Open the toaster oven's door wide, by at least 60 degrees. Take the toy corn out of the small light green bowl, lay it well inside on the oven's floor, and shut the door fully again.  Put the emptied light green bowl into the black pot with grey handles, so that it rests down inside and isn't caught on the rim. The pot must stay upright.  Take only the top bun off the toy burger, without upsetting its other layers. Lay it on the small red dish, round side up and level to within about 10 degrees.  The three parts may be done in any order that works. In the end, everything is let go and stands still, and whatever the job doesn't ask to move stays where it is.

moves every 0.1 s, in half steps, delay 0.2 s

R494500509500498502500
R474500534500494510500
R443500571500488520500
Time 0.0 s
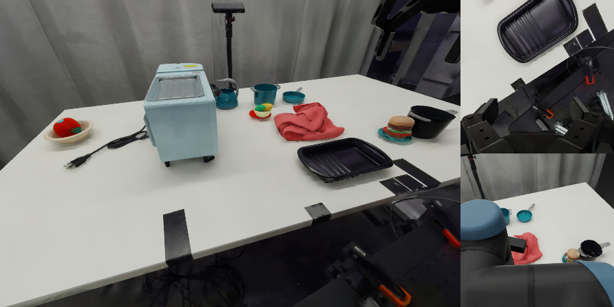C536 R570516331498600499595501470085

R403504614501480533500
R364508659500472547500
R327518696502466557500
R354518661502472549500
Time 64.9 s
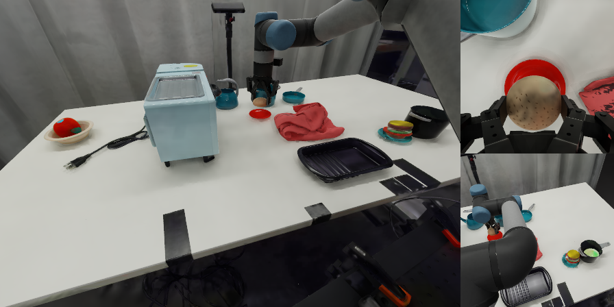C536 R530577446500600500581500441060

hold
R505510497
R507522494
R509528492
R507534494
R505538497
R505544497
R504548499
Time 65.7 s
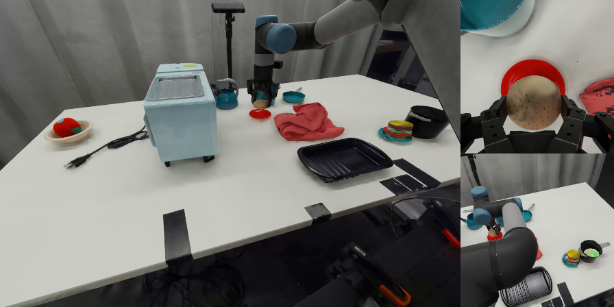C536 R530580445500600500581500441060

R504540499
R504536499
R504530499
R504524499
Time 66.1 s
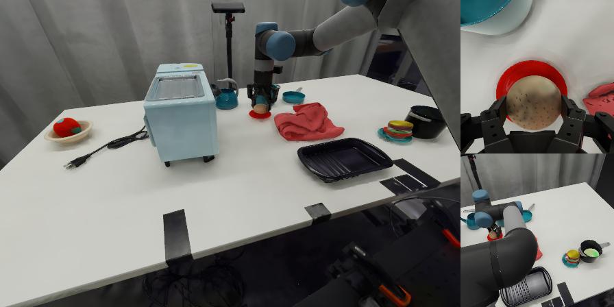C536 R530585445500600500581500441060

R502518500
R502514500500500500520
R502510500500500500520
R502506500500500500520
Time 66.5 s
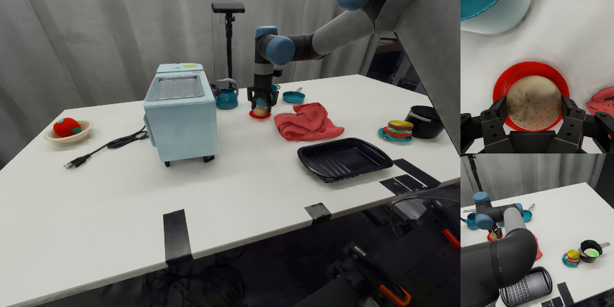C536 R531587445500600500581500441060

R502506500500500500520
R502504500498500500516
R502504500
hold
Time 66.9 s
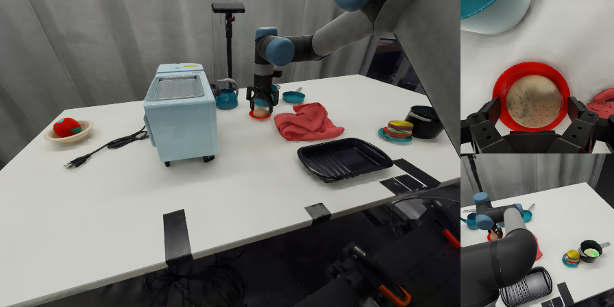C536 R531588445500600500581500441079

hold
hold
hold
hold
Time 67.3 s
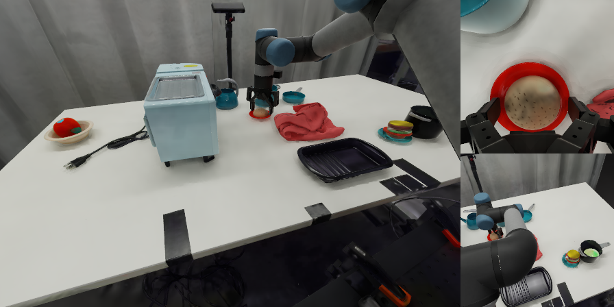C536 R531589445500600499581499441080

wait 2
R500486500
R500476500
R500442500
R500410500
R500392500502500500505
R500382502502500502505
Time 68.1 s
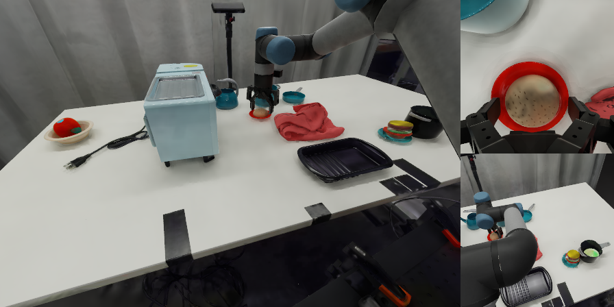C536 R531587445500600499581499441080

R500406502502500502505
R500432502502500502505
R500456502
R500472500
